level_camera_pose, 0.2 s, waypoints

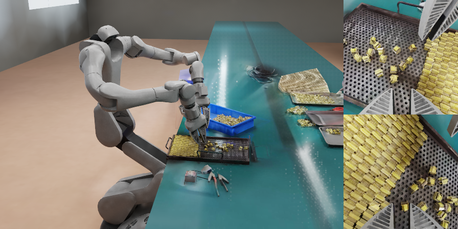R 148 748 1648, 28 91 30, 82 -39 43, 20. L 174 724 1801, 10 81 -57, -98 -2 -21, 22. Camera 815, 0 34 94, 100 0 0
R537687662528591530582461543020 L544681700510581443402498479022

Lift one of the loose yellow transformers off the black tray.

R540690664528592528572460557021 L546675687494578438403481486023
